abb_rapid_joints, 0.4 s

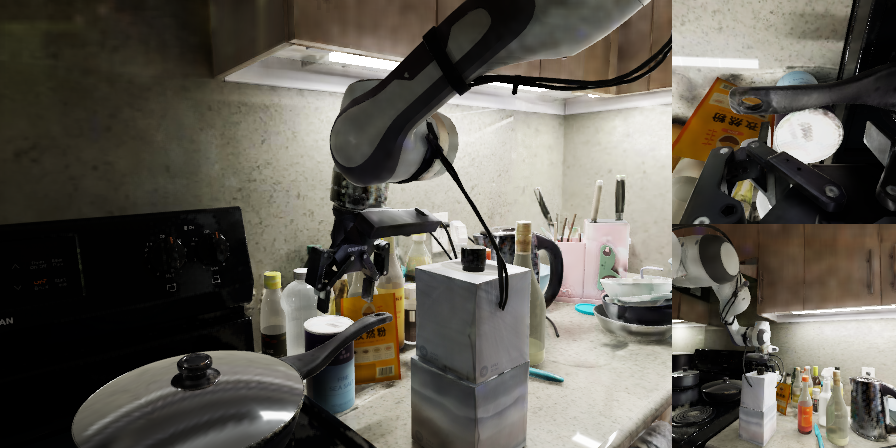R joints 5 21 4 -104 -1 136 6, 679 98 178, 17 4 -98, -6 100 3, 88. Camera 140 489 396, 81 -57 -13, -58 -82 -3
MoveAbsJ [4.6,20.7,3.7,-104.5,-0.5,136.3,5.8], vmax, fine, tool0;
g_MoveTo 88.3;

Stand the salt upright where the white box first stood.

MoveAbsJ [6.0,25.4,2.7,-100.0,-2.9,136.6,8.8], vmax, fine, tool0;
